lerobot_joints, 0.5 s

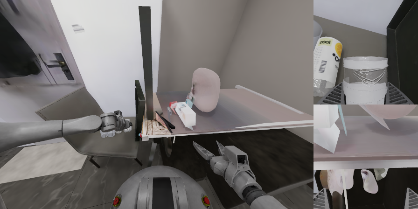R joints -128 3 8 -163 4 -18 7, 332 -252 191, 92 2 -39, 3 -100 1, 119. L joints -18 78 98 -127 -117 -2 54, 566 278 82, 63 5 -77, 25 -96 15, 65. Base. Camera 37 26 648, 84 0 -55, 0 -100 0
{"right_j1.pos": -127.8, "right_j2.pos": 2.8, "right_j3.pos": 8.0, "right_j4.pos": -162.7, "right_j5.pos": 4.2, "right_j6.pos": -17.6, "right_j7.pos": 6.8, "right_grip.pos": 99, "left_j1.pos": -17.7, "left_j2.pos": 77.8, "left_j3.pos": 98.0, "left_j4.pos": -126.9, "left_j5.pos": -116.9, "left_j6.pos": -1.7, "left_j7.pos": 54.0, "left_grip.pos": 54, "forward.pos": 0.0, "left.pos": 0.0, "turn_left.pos": 0.0}

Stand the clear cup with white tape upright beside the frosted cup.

{"right_j1.pos": -127.8, "right_j2.pos": 2.8, "right_j3.pos": 8.0, "right_j4.pos": -162.7, "right_j5.pos": 4.2, "right_j6.pos": -17.6, "right_j7.pos": 6.8, "right_grip.pos": 99, "left_j1.pos": -1.1, "left_j2.pos": 78.4, "left_j3.pos": 106.6, "left_j4.pos": -132.5, "left_j5.pos": -76.8, "left_j6.pos": -27.2, "left_j7.pos": 62.2, "left_grip.pos": 51, "forward.pos": 0.0, "left.pos": 0.0, "turn_left.pos": 0.0}
